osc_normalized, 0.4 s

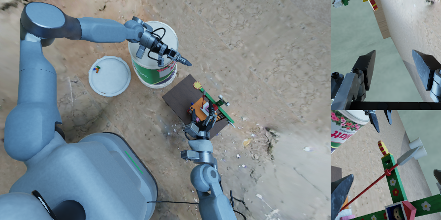R 475 -1 478, 67 70 -26, 52 -19 84, 100. L 568 182 445, 37 -92 -15, 24 25 -94, 48. Camera 274 3 1205, 9 11 -99, 77 -64 0

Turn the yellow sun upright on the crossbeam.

[0.000, 0.000, 0.000, 0.000, 0.000, 0.000, -1.00, -0.143, -0.201, 0.027, -0.213, 0.322, 0.176, 0.04]
